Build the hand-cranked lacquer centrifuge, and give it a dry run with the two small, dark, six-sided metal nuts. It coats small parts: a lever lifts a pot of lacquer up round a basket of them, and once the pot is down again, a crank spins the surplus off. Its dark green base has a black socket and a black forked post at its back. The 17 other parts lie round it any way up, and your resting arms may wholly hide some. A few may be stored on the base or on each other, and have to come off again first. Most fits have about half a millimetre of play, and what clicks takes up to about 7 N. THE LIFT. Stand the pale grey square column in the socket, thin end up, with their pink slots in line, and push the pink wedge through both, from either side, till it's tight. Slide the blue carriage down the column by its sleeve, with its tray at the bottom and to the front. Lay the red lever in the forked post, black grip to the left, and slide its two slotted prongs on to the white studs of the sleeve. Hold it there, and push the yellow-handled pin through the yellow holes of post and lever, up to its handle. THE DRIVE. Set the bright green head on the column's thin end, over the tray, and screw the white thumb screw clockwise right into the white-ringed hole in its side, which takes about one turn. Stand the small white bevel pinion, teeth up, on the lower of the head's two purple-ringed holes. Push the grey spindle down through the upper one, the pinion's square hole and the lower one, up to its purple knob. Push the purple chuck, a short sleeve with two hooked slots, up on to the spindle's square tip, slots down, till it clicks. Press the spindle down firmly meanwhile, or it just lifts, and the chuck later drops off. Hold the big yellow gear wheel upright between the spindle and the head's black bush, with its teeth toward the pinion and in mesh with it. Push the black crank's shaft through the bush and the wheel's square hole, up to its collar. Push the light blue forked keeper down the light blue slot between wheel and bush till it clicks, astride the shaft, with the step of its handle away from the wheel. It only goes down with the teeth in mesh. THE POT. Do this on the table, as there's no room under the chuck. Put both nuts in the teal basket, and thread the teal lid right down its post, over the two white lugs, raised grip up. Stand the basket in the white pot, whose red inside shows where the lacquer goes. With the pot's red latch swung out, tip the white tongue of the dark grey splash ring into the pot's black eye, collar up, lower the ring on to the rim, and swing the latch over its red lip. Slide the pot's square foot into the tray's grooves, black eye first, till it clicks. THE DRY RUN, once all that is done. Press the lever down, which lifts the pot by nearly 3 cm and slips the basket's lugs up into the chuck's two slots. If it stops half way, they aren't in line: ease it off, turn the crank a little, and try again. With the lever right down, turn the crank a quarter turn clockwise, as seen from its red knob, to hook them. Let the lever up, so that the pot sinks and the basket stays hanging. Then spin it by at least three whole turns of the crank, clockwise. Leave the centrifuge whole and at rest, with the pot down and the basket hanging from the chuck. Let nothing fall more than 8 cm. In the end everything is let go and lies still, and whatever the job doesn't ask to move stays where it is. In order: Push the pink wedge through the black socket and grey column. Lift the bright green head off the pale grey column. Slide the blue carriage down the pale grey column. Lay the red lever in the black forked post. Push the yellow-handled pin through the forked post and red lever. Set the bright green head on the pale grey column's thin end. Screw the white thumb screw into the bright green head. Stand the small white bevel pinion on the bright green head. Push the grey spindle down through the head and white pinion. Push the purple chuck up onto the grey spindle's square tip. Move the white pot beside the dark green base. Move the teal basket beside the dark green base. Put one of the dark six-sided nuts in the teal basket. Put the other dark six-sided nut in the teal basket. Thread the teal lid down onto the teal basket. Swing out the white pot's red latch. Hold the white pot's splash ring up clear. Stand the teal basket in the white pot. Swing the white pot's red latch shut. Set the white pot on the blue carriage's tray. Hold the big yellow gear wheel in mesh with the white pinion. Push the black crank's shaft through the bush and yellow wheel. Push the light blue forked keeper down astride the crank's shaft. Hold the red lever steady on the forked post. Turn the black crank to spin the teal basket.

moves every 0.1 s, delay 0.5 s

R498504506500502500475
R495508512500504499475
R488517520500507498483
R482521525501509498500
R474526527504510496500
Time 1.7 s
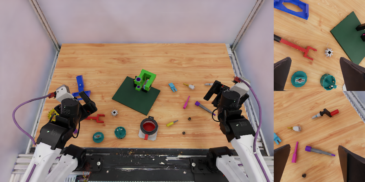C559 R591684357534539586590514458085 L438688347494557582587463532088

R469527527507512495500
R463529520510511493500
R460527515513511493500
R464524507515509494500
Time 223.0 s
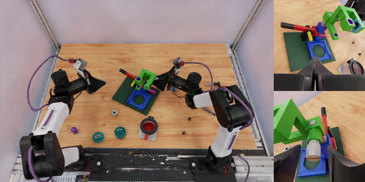C559 R518695388414499550546538580050 L461681375579518559560459432000

R502501499
R502503499
R501504500
R501503500
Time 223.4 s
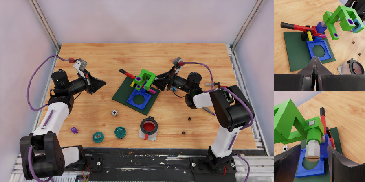C559 R518694388414499551547536581050 L461681375579518559560459432000

hold
hold
hold
hold
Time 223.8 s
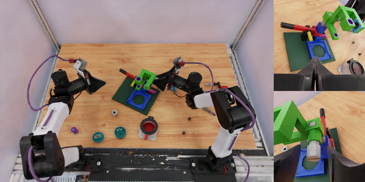C559 R518694388414499551548536580050 L461681375579518559560459432000

R500500500500500500460
R500500500500500500460
R500500500500500500469
R500500500500500500487
R500500500500500500487
R500500500500500500487
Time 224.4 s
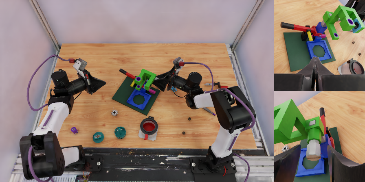C559 R518694387414500551548536580031 L461681375579518559560459432000

hold
hold
hold
hold
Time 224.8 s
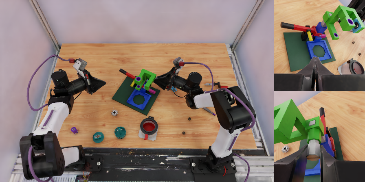C559 R518694387414500551548536580022 L461681375579518559560459432000

R500500500493500504490
R500499501486499508490
R500499501480499512490
R500499501475498514490
R500500500500500500490
R500500500500500500490
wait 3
R500500499500500500516
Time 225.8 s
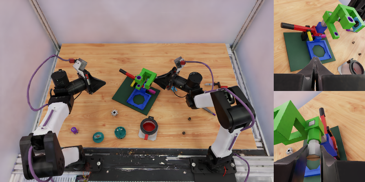C559 R519694388415500553547546576022 L461681375579518559560459432000

R500500499500500500516
R500500499500500500514
hold
hold
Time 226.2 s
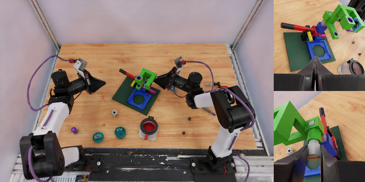C559 R519694388415500552547545576022 L461681375579518559560459432000

R500498501
hold
R500498501
hold
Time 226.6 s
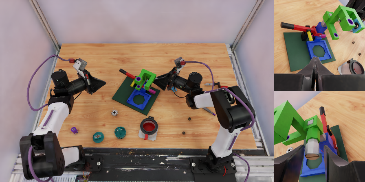C559 R519695388415500552547545576037 L461681375579518559560459432000

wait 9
R508497494500498500500 L503509497502504503540
R516496487499497499500 L506518494504507506540
R532494484497498497500 L509531489507512510540
R544496481494500495500 L512543484509516512540
R550494479492502492500 L516552476512521514540
R551494476491503489500 L518557471515525515532
R544497471490503489500 L518555467517527514511
R538502468488502490500 L518552466518528512505
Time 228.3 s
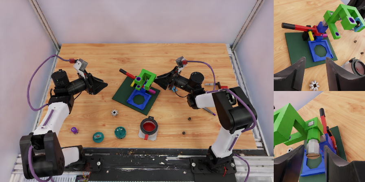C559 R525690387416499554548543576037 L461685374580520557560465428048

R529510469487501492500 L517546467518526508500
R523515470486500493500 L516540468517524506500
R516514476488500495500 L512535475513518503500
R511512480491499497500 L509529483510513501500
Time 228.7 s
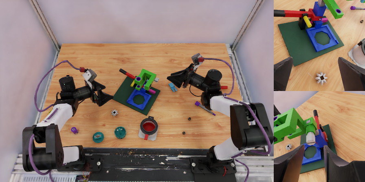C559 R540681383420504561557538573037 L465699368586526544549480415087

R505511486493498498500 L506523489506508499500
R501511491494497500500 L505517492504506498500
R498511494494497500500 L505507495503505497500
R498509496495497501500 L505500496503504497500
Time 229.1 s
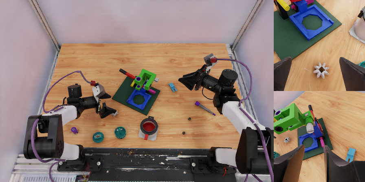C559 R550678376425513564564537568037 L468714360591529529532495405087

R498508496496497501500 L505497495502504497500
R498506497496497501500 L505497494501504497500
R498506498497497501500 L505498493500504497500
R499505499497498501500 L505498492500504497500
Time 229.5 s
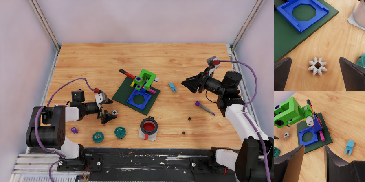C559 R552679373425516565565537566037 L469721358592530526528498404087

R500504500 L504498493500503497500
L503499494
L502500497
hold
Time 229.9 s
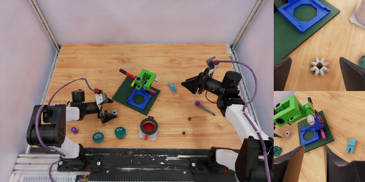C559 R551680373424517563564539566037 L469721358592529526527500404087

hold
hold
hold
hold
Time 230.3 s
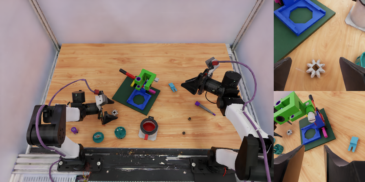C559 R551681372423518562563540566037 L470721356593527524525499403087

L499506500498500500484
L499511500499500501484
L500515501499500501489
L500515502501501501500
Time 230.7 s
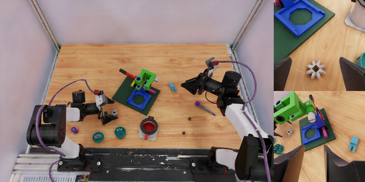C559 R551681372423518562563541566037 L470720357594526524524500403087

L500510503503501501500
L500508503504501501500
L500506503505501501500
L500507503504501500500
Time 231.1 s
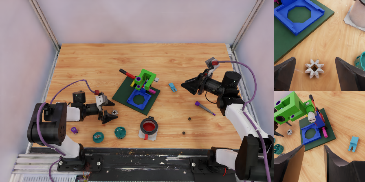C559 R551681372423518562563541566037 L470724356594527522524496403072

L500508502503500500500
L500508503504500500500
L500507503504500500500
L500504504503500500500
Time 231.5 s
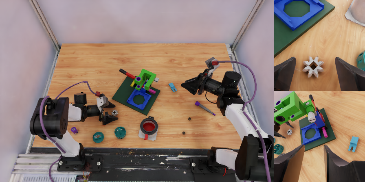C559 R551681372423518562563541566037 L470727356594528522524496403072

L500501503
L499501502
hold
hold
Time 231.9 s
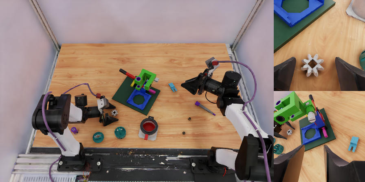C559 R551681372423518562563541566037 L470730356594527522524497403072

hold
hold
L499500501501500501460
L499500501501500501460
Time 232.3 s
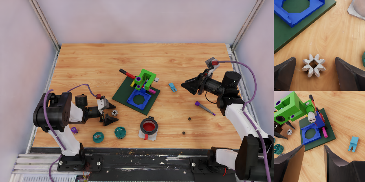C559 R551681372423518562563540567037 L470730356594526522523499403072

L499500501500500501463
L499500501500500501486
L499500501500500501487
L500500501500500501487
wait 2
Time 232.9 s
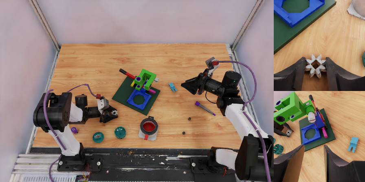C559 R551681372423518562563540567037 L470730356594526522523499403037

hold
hold
L499494500498499501490
L499487499497499501490
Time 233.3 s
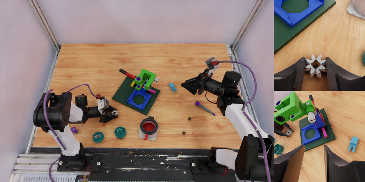C559 R551681372423518562563540567037 L470730356594526522523499403037

L497477507497494506490
L497471516498490510490
L505476524498482517490
L514486527496475522490
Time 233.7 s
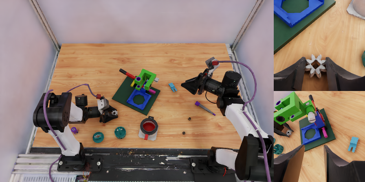C559 R551681372423518562563540567037 L470730356594527521523498403037

L521488527496467520490
L521482531499460516490
L517465533505453506490
L516451534510450498490
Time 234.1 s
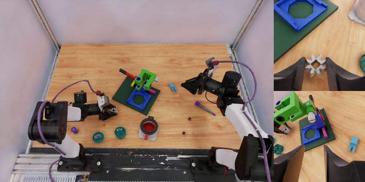C559 R551681372423518562563540567037 L472721359588537529530504405037

L515440527512451488490
L516431523515453481490
L514428518515458475490
L513426514515463471490
